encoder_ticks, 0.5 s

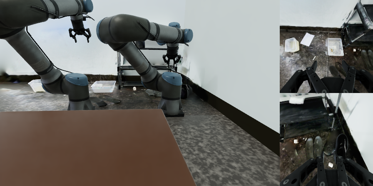R joints 41 -137 139 -114 -74 -34, 336 -348 254, 46 -11 -88, -22 -98 0, 38. L joints 73 -126 111 -100 -81 -18, 372 341 431, 48 1 -88, 3 -100 0, 88. Camera -869 -54 392, 96 -4 -29, -4 -100 0
2510,495,3627,752,1211,1659,38,2873,617,3308,906,1127,1849,88

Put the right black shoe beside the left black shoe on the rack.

2358,547,3796,566,1214,1604,38,2873,617,3308,906,1127,1849,88
